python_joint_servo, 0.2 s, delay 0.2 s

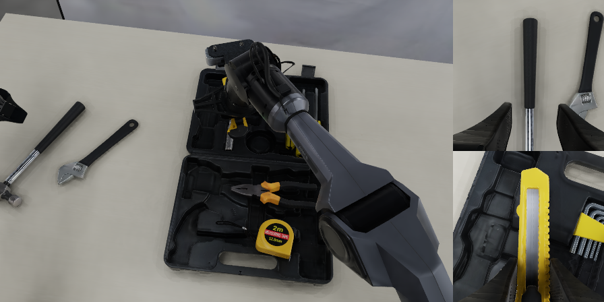R joints 32 151 -140 -8 61 20, 489 63 69, 40 14 -91, 35 -94 1, 24. L joints 31 113 -84 -26 64 64, 380 443 121, 28 -29 -91, -36 -92 18, 37. Camera -7 -2 715, 52 9 -85, 17 -99 0
right.servo_j([0.552, 2.627, -2.438, -0.134, 1.061, 0.345])
right.gripper.move(0.024)
left.servo_j([0.538, 1.969, -1.459, -0.448, 1.117, 1.122])
left.gripper.move(0.037)

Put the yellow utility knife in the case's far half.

right.servo_j([0.556, 2.731, -2.588, -0.107, 1.123, 0.304])
right.gripper.move(0.000)
left.gripper.move(0.038)
